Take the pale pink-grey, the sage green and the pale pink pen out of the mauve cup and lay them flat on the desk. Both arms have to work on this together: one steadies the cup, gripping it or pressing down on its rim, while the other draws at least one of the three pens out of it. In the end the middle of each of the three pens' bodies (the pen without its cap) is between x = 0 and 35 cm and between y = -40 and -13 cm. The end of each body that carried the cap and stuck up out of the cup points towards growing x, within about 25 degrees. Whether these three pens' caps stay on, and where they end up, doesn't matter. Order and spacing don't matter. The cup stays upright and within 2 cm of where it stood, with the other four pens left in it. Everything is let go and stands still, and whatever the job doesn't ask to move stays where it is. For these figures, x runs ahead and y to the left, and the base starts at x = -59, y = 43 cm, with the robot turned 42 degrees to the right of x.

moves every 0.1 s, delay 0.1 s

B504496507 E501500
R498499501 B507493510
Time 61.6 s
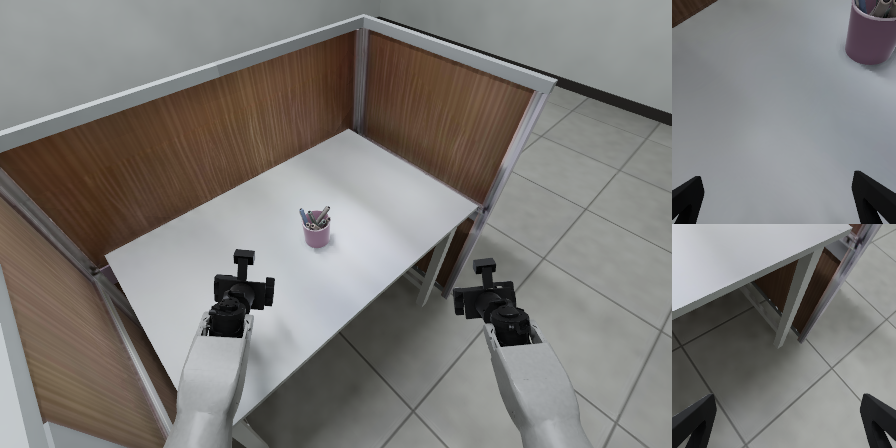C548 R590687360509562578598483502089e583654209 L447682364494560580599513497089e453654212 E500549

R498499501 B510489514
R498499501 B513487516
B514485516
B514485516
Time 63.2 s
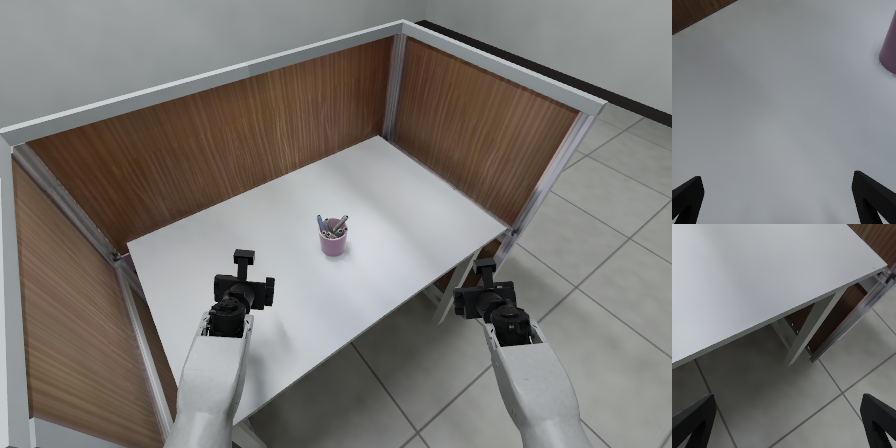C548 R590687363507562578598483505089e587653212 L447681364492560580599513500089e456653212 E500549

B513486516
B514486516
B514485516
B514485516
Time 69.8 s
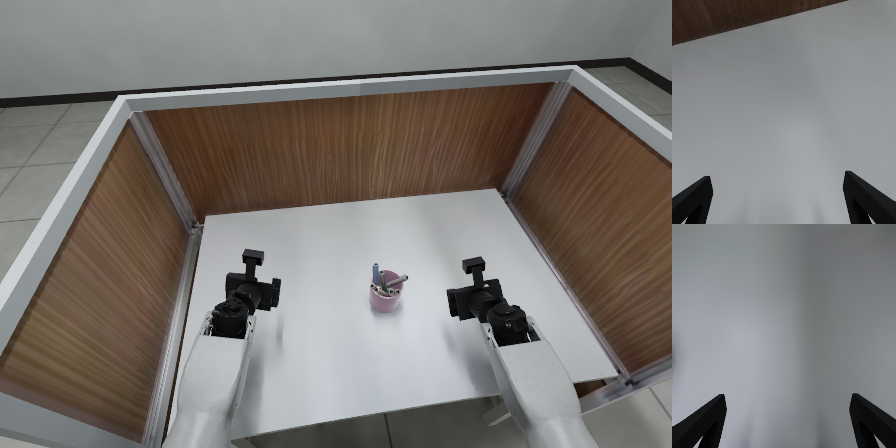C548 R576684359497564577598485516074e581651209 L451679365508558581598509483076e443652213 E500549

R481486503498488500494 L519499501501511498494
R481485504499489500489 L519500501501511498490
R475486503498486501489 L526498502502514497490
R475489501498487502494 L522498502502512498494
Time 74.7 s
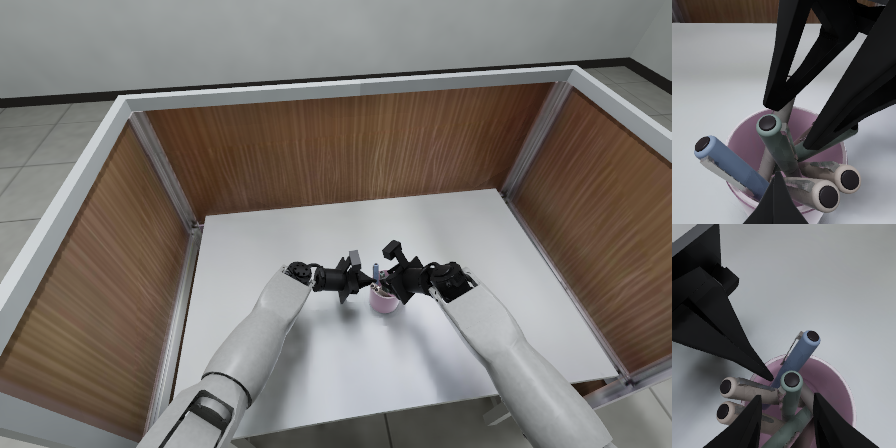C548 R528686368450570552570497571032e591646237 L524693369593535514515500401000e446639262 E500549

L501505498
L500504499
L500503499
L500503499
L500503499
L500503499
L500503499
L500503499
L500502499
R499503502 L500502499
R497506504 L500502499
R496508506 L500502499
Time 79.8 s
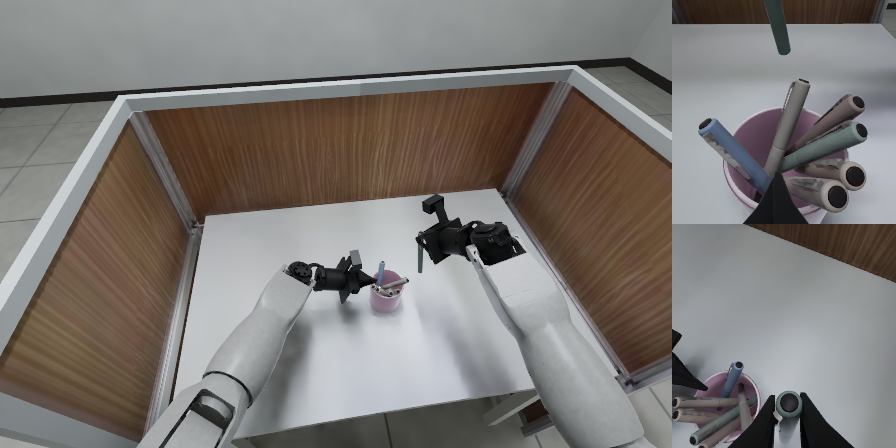C548 R550660379461567563584498554015e593644240 L524693370593534515515501401000e446639262 E500549

R533521495501507501500
R522516496500504500500
R520516496499504500500
R525517496499505500500
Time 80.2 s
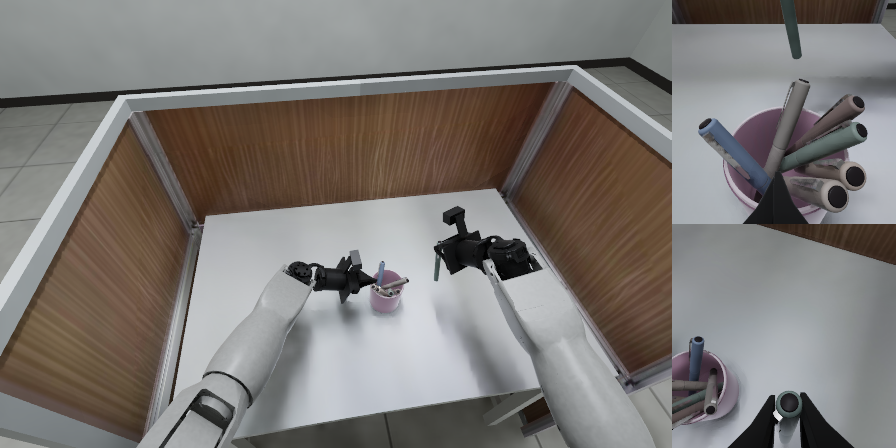C548 R561667377467567566589498546015e594646234 L524693370593534515515501401000e446639262 E500549

R533518497500507500500
R523514497500505499500
R519517495497504499500
R524517496496505499500
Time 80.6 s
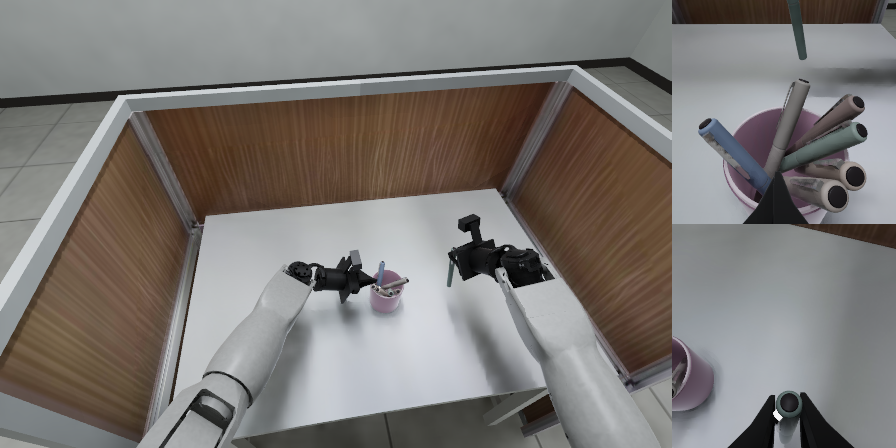C548 R571672376472568568592498540015e595646231 L524693370593534515515501401000e446639262 E500549

R532519497495507498500
R536521498494508498500e509497500
R534522498493507498500e510496503
R532519499494506497500
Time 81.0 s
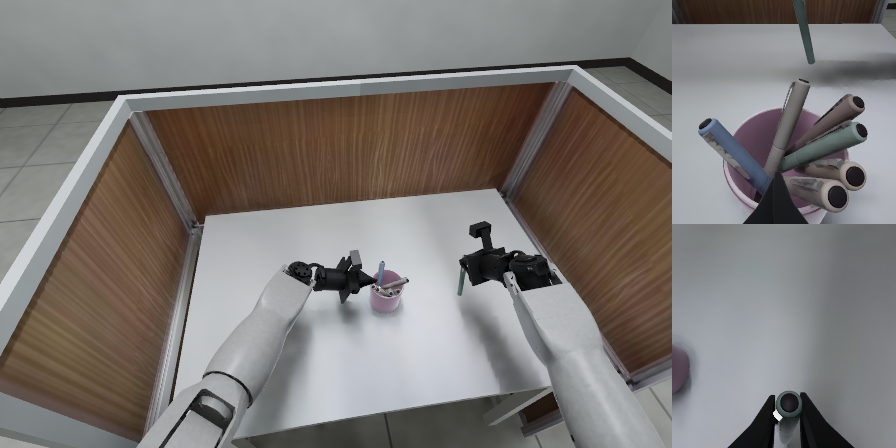C548 R581680374478572565595501532015e595646231 L524693370593534515515501401000e446639262 E500549

R527520508495505497500
R524521517496505498500
R515511516498503499500
R505509522500502499500
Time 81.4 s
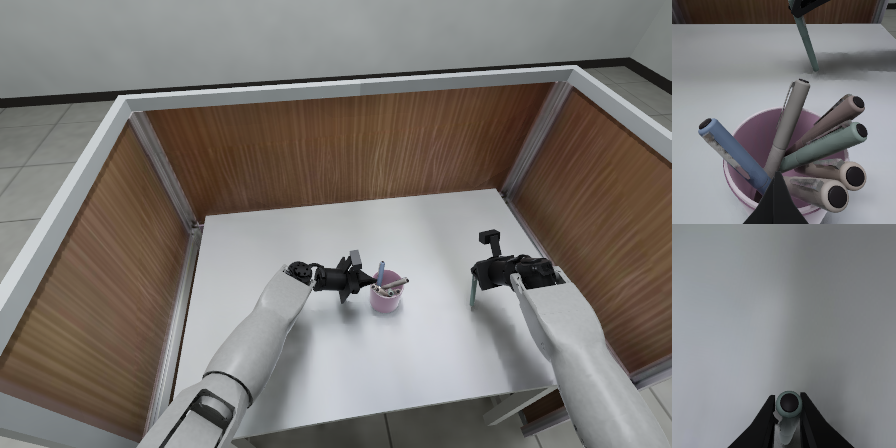C548 R592690376484578560597501525015e597645235 L524693370593534515515501401000e446639262 E500549

R498513528500501499500
R497515527
R495517526498500499500
R496522526498500499500
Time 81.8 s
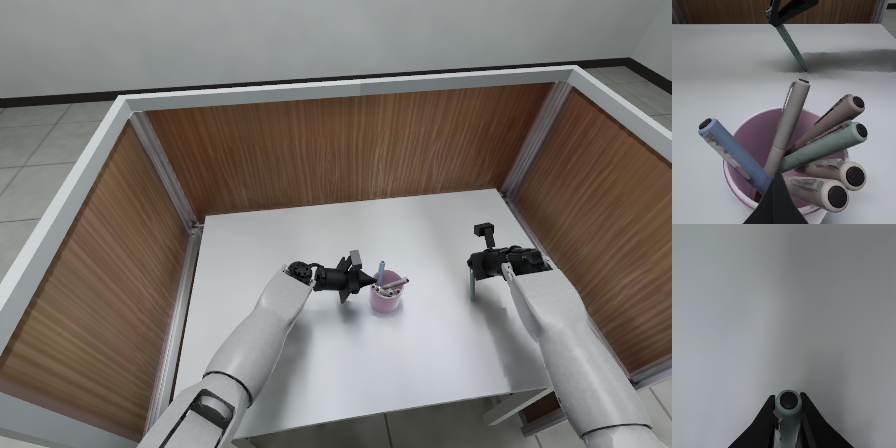C548 R592694385485578560597500524015e594642245 L524693370593534515515501401000e446639262 E500549

R497523522497500499500
R496524518497500499500
R497525515497500499500
R497523513497500499500
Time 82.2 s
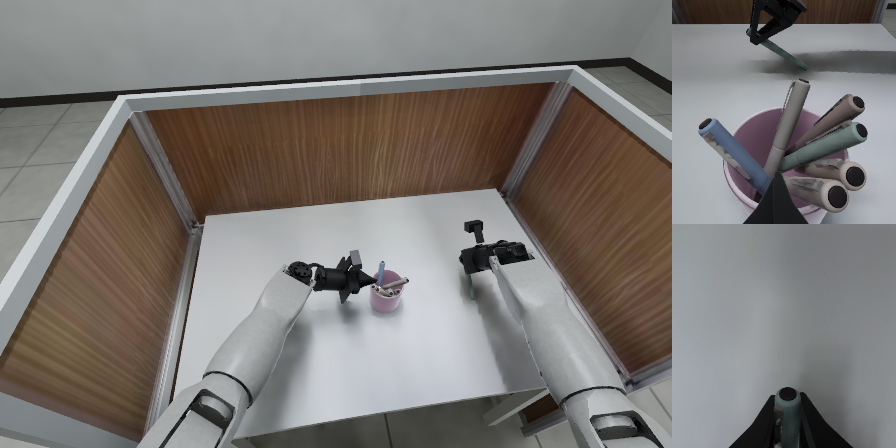C548 R591703394486580558597500524014e590639255 L524693370593534515515501401000e446639262 E500549

R497518511
R498515508
R498512506499500499500
R499510505
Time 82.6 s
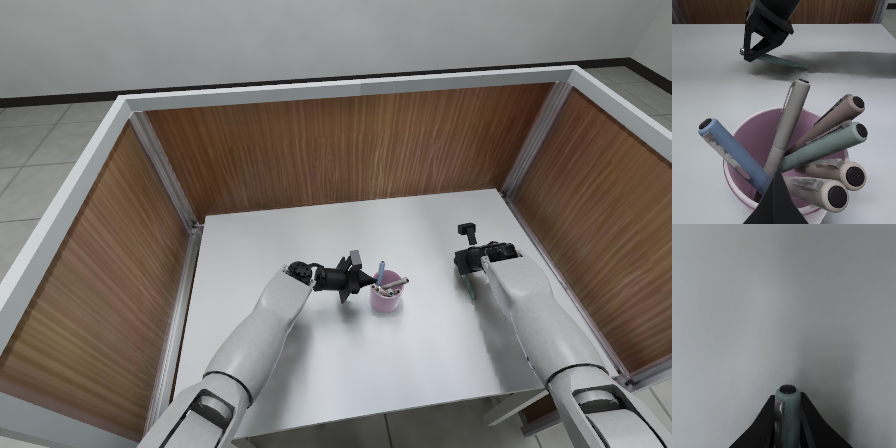C548 R590710397486582556597501523014e587636263 L524693370593534515515501401000e446639262 E500549

R499505504
R500504503
R500505503
R500507503
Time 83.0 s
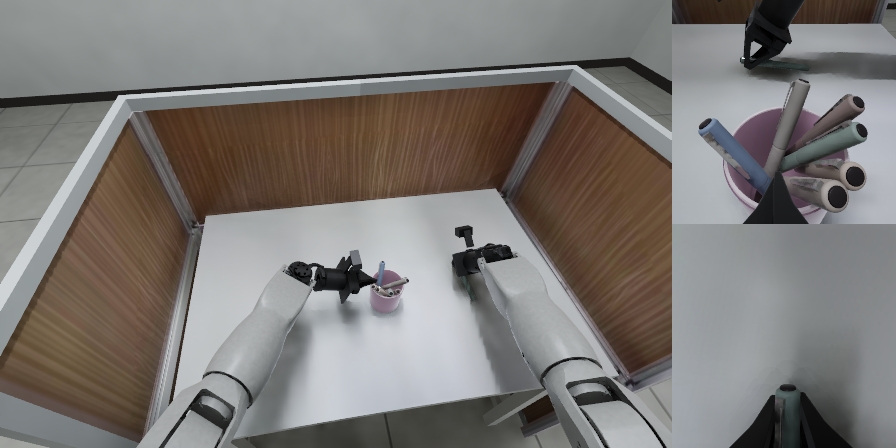C548 R589713397486583554597501523014e586635265 L524693370593534515515501401000e446639262 E500549

R500505503
R500504502
R500503502
R500502502500500499516
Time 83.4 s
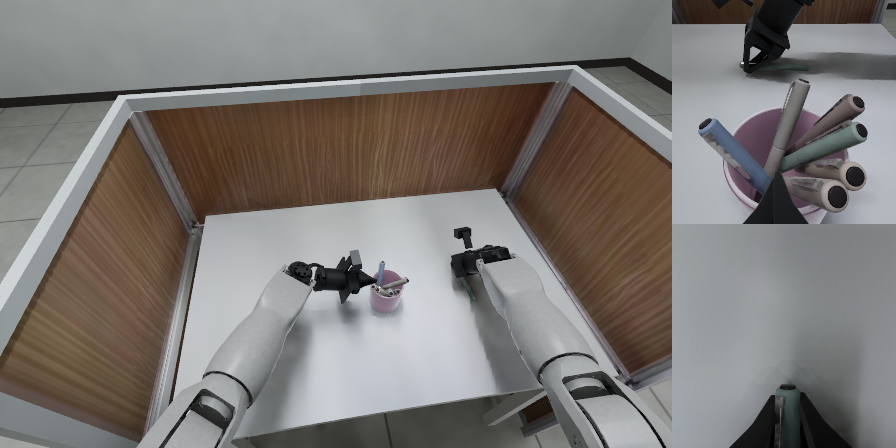C548 R589716398486583554597501523014e585634266 L524693370593534515515501401000e446639262 E500549

R501501502500500499515
R500499502500500499511
R501498503
R501498502
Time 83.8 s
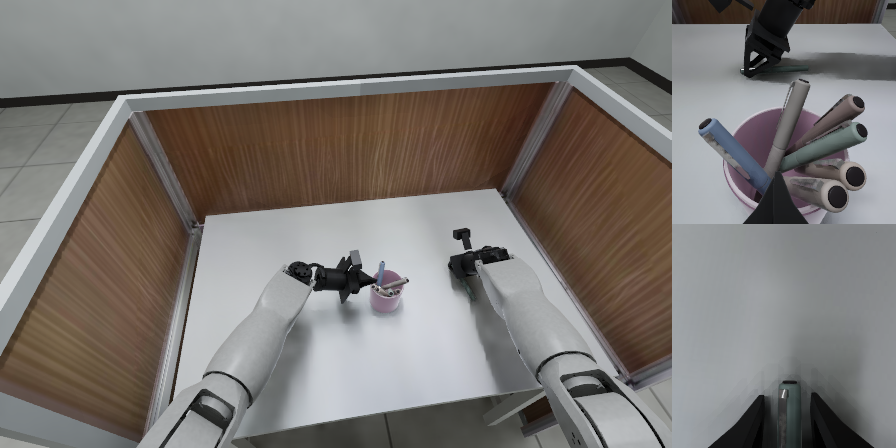C548 R589717398487583554597501523029e584634267 L524693370593534515515501401000e446639262 E500549

R501498502
R500498501
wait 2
R501495498501498500500
R501490496502496500500
R501483491503492500500
R505482484503490499500
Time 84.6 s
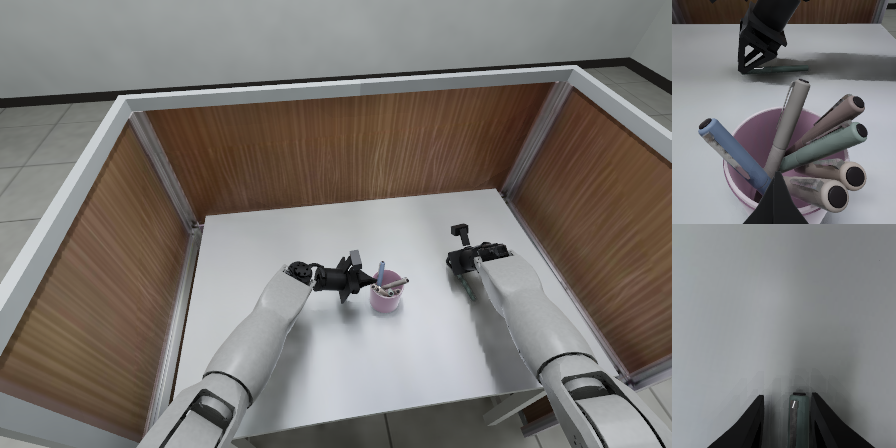C548 R586712399484581556596500528029e586635265 L524693370593534515515501401000e446639262 E500549

R503483478504487499500
R499484477506484499500
R492487478507482499500
R490490480506482499500
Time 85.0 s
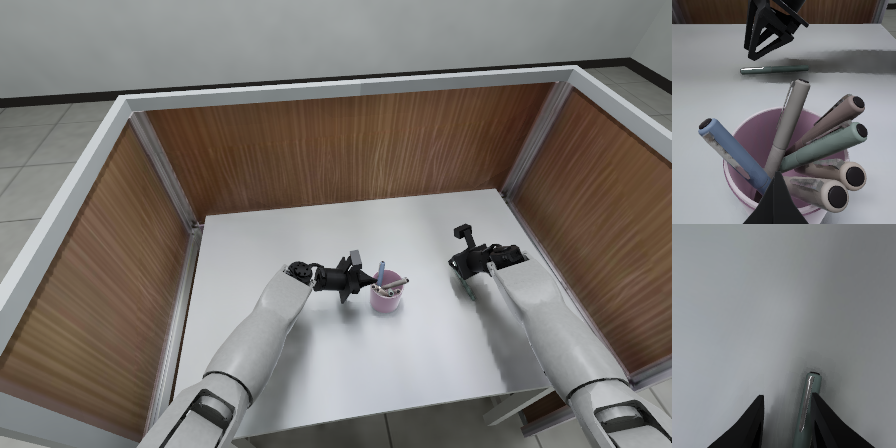C548 R584704393473577558589497546029e595637256 L524693370593534515515501401000e446639262 E500549

R488490481506482499500
R488488482507482499500
R488488482507482499500
R489490481507483499500
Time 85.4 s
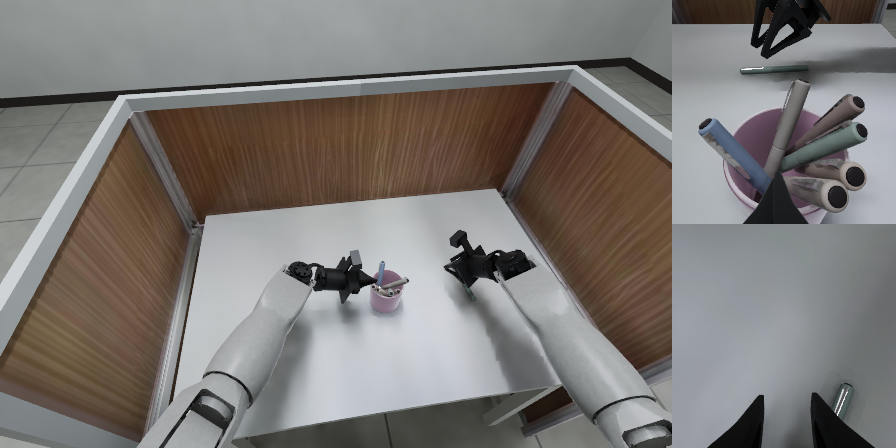C548 R577699386459572556574490567029e604637249 L524693370593534515515501401000e446639262 E500549

R489490481507483499500
R487490480506482500500
R487489481506481499500
R488488482507482499500
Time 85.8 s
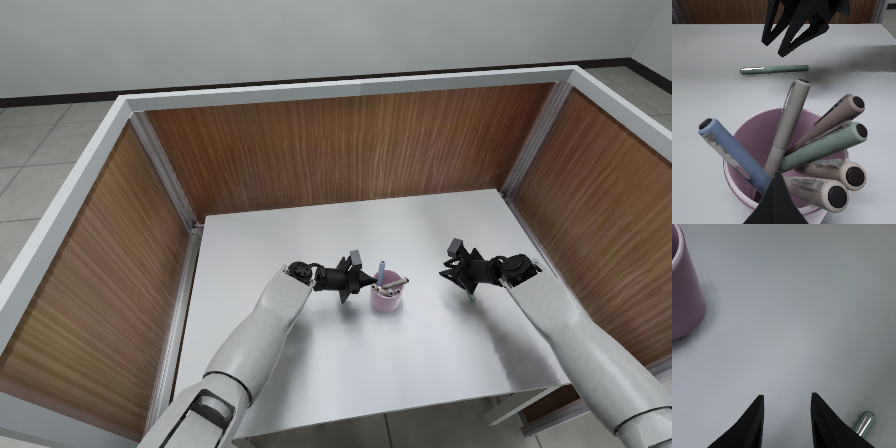C548 R571695379445567550554483582029e610636246 L524693370593534515515501401000e446639262 E500549

R488488483507482499500
R487489482507482500500
R486489481506482500500
R486487483507482499500
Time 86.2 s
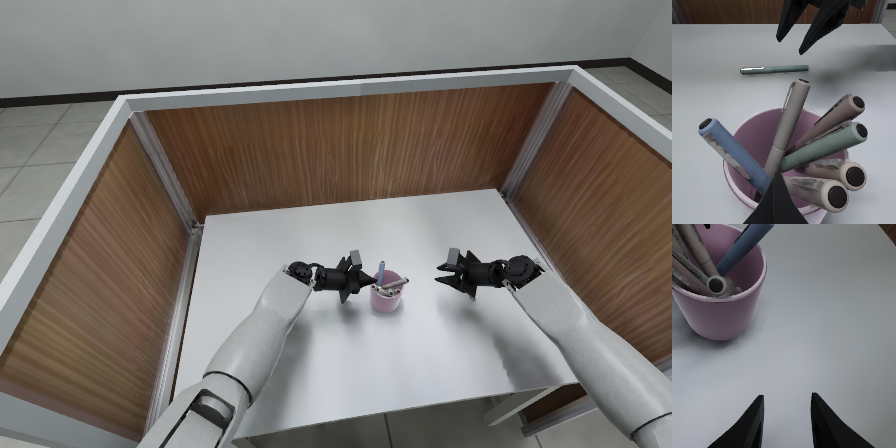C548 R564690372434563541532474591029e614634244 L524693370593534515515501401000e446639262 E500549

R486487483507482499500
R486488483507482499500
R486486485507482500500
R486485485507482500500
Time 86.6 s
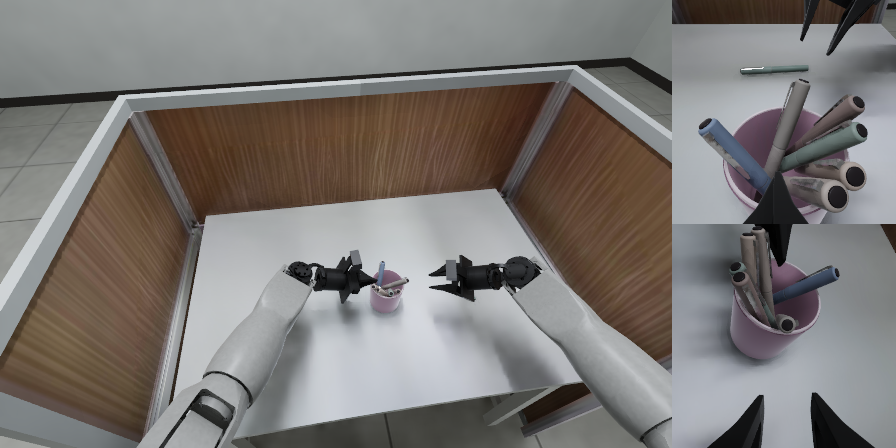C548 R557687364425560528508465593029e617632244 L524693370593534515515501401000e446639262 E500549

R481491487507483500500
R478496490506484499500
R484499494504490499500
R485501499502494500500
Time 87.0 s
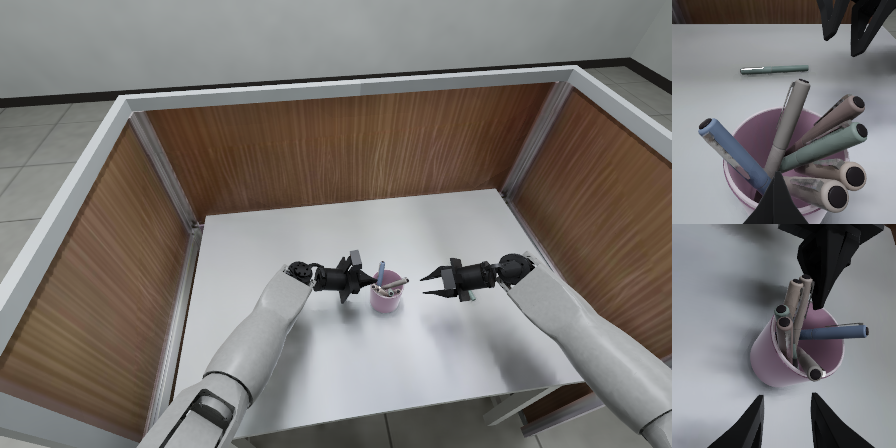C548 R550684359421559516486457589029e618631246 L524693370593534515515501401000e446639262 E500549

R486504499502495500500
R486505499502496500500
R487503499501496501500
R490503499501497501500
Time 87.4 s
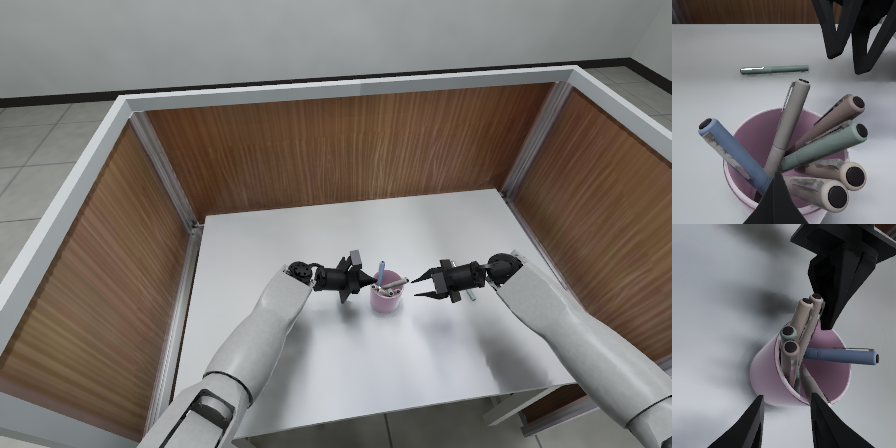C548 R545685359420559512480455587029e615632249 L524693370593534515515501401000e446639262 E500549

R495502500
R495502500501498500500
R494503500
R493503500500498500500
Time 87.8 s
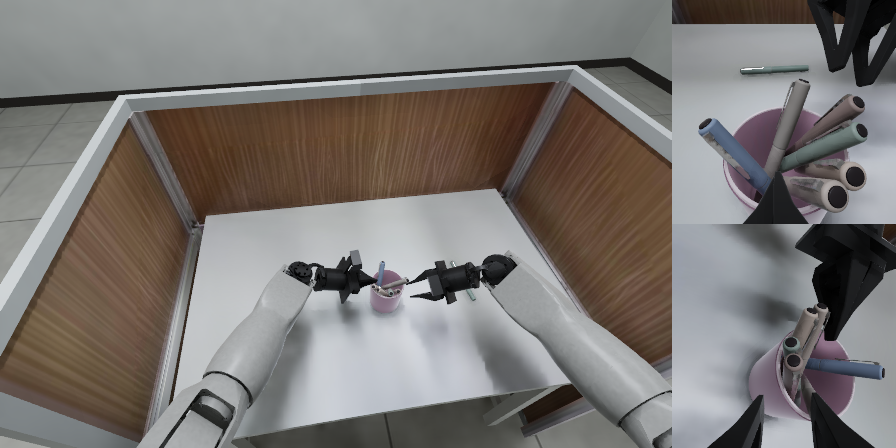C548 R543687358420559510477454586029e613632250 L524693370593534515515501401000e446639262 E500549

R492502500
R496502501
hold
hold
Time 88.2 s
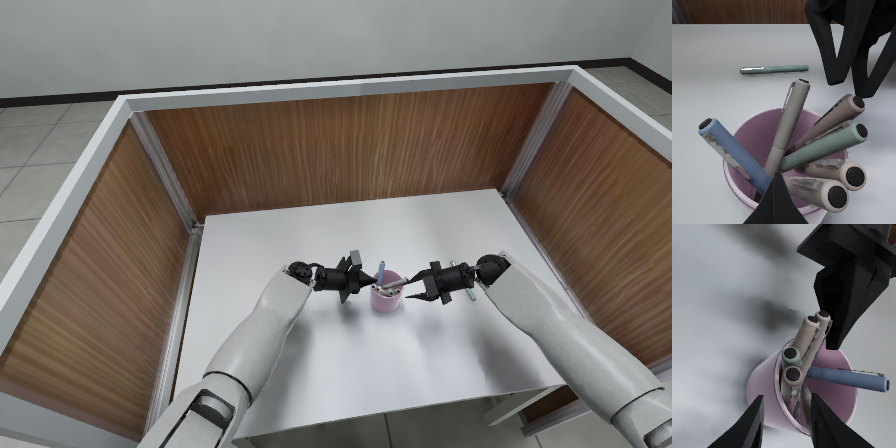C548 R540687358419558509476454586029e611633251 L524693370593534515515501401000e446639262 E500549

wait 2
R498501500
R495503501
R490506502
R485508503
R486506502
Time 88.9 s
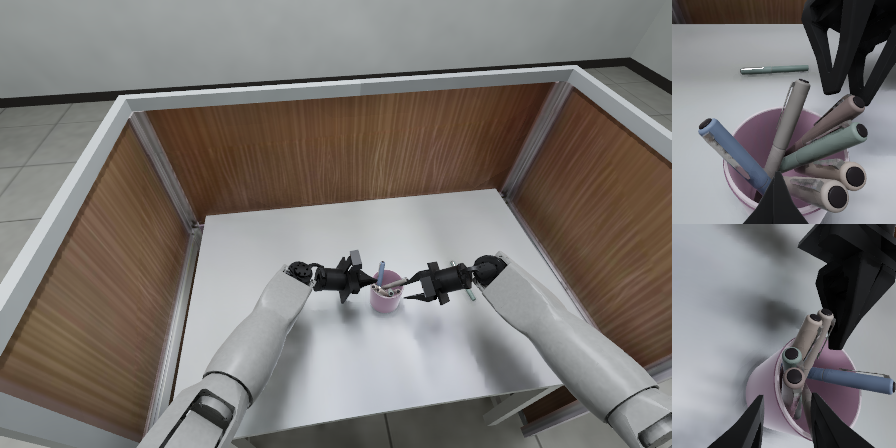C548 R539689359420559509476454586029e610633252 L524693370593534515515501401000e446639262 E500549

R489504502
R495502501501499500495
R498501501501500500495
R499500501500500500492
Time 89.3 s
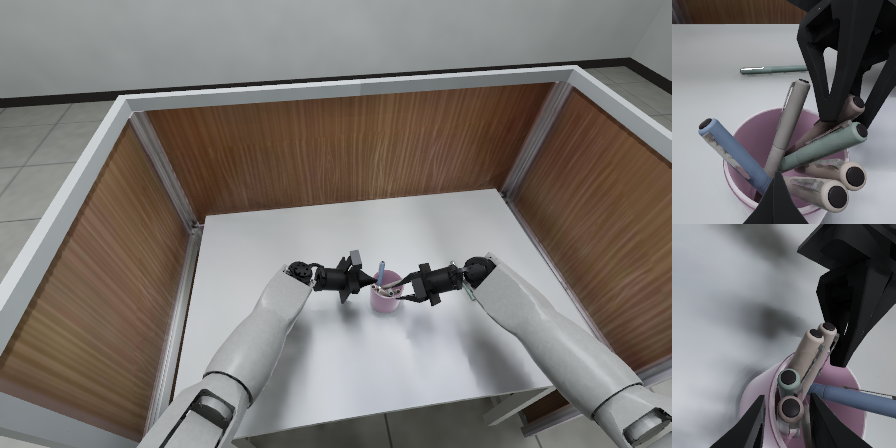C548 R535691359419558509476454585026e607634253 L524693370593534515515501401000e446639262 E500549

R500500500500500500492
R500500500500500500492
R500500500500500500492
R499497497500500500494
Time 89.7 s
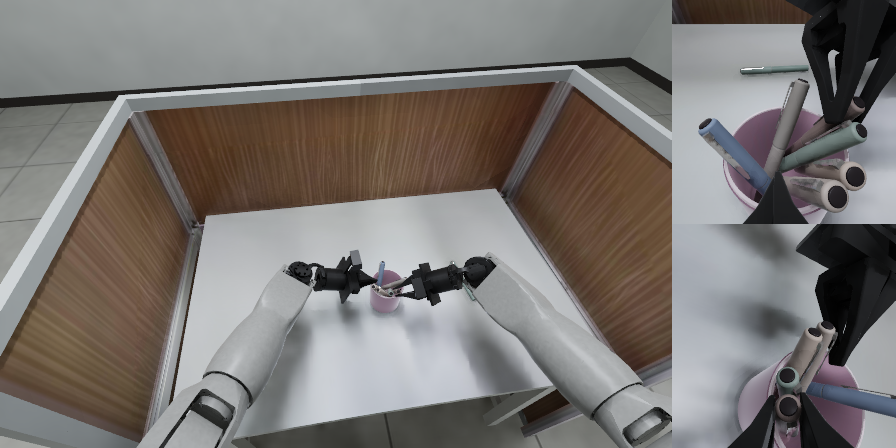C548 R535691360419558509476453585015e607634253 L524693370593534515515501401000e446639262 E500549

R499492495500500500494
R498477487500500500495
R498465480500500500495
R499456473500500500506
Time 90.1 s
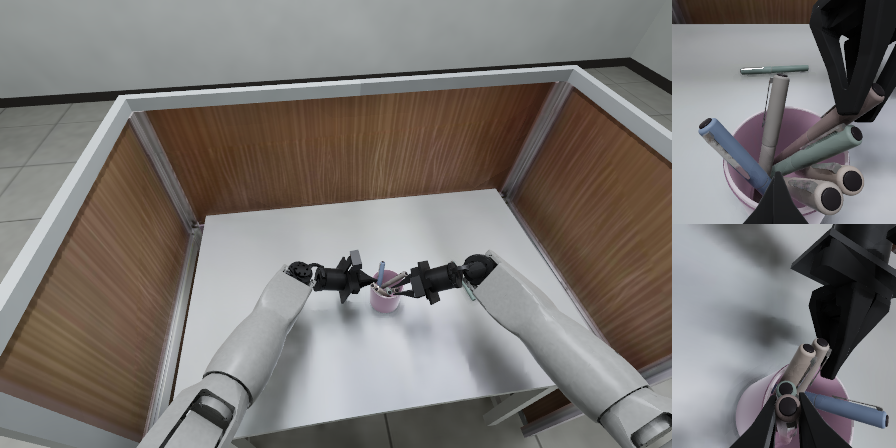C548 R533685357419559509475453585014e610633251 L524693370593534515515501401000e446639262 E500549

R500453471
R500460474
R500470478
R501486488
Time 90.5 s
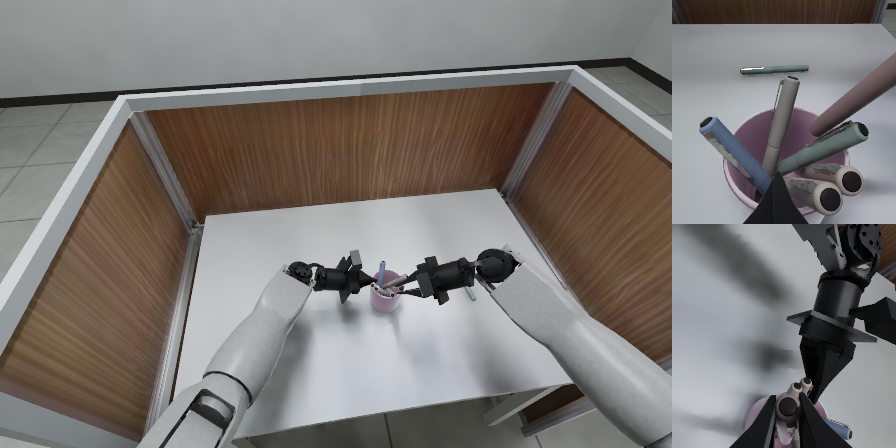C548 R532668348420559510476452584014e619632244 L524693370593534515515501401000e446639262 E500549

R501497494
hold
hold
hold
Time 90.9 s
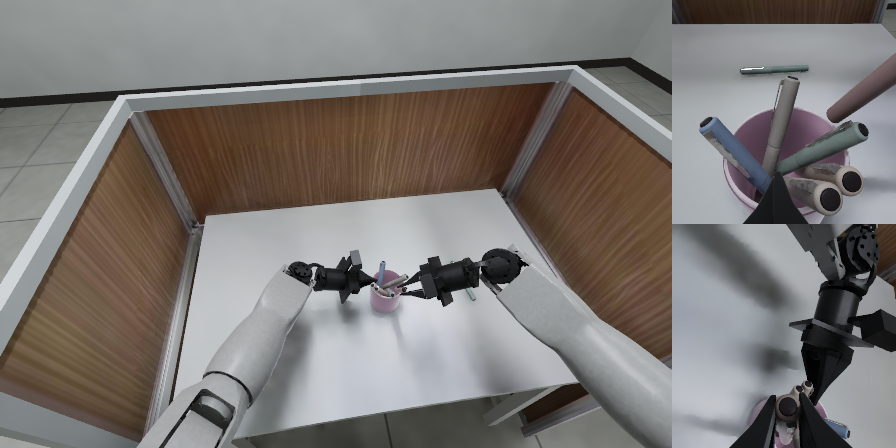C548 R532665346420559510475453584014e621631242 L524693370593534515515501401000e446639262 E500549

hold
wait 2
R502499501499502501500
R505498501498504501500
R512495502497509500500
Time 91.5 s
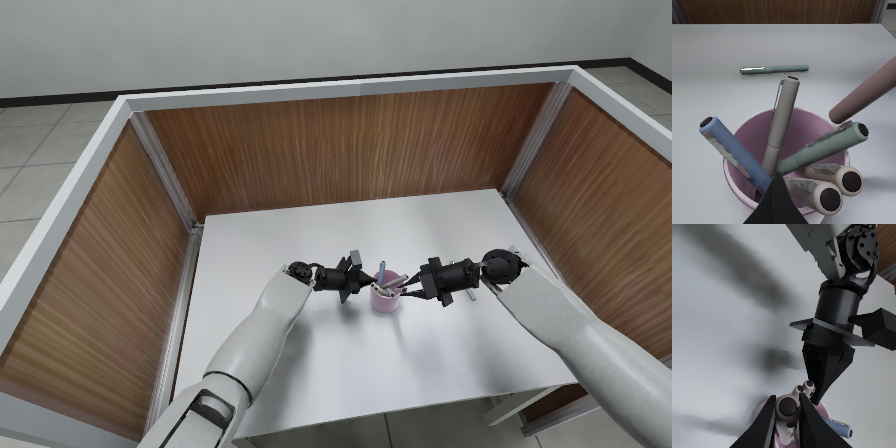C548 R533666346420559510477454586014e621631241 L524693370593534515515501401000e446639262 E500549

R516494502496513500500
R521493504495517501500
R523496504493518501500
R522502504493518501500
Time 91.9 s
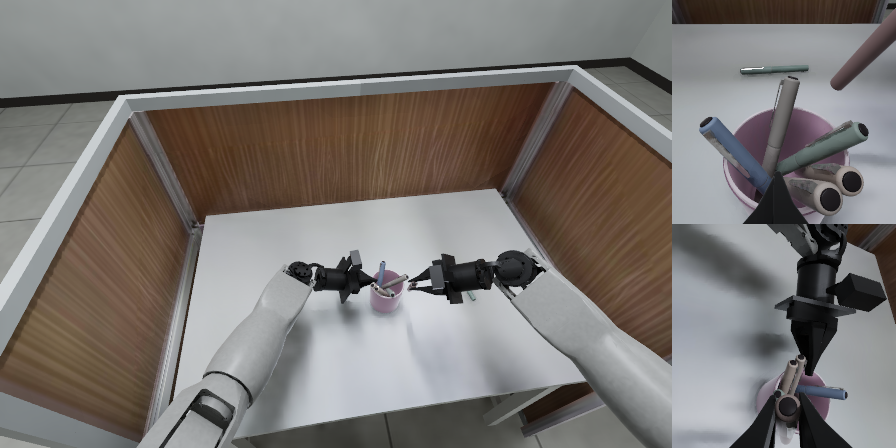C548 R539663348422559522495460591014e624631236 L524693370593534515515501401000e446639262 E500549

R520506506493518501500
R519510508493519501500
R518512509493519501500
R518513510494518501500
